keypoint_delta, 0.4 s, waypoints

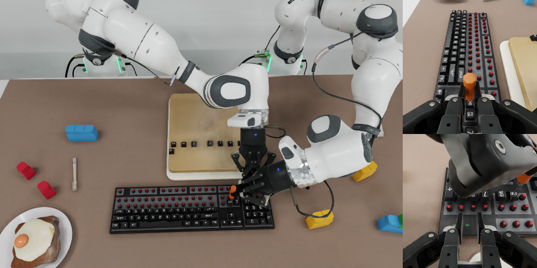R 172 825 423, 3 67 -74, -100 1 -3, 22. L 110 773 364, -79 61 -3, -4 0 100, 14. Camera 876, 2 81 59, 100 -2 0

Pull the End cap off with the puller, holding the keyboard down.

R501524491503502503494501502 L499503500498496486497496514
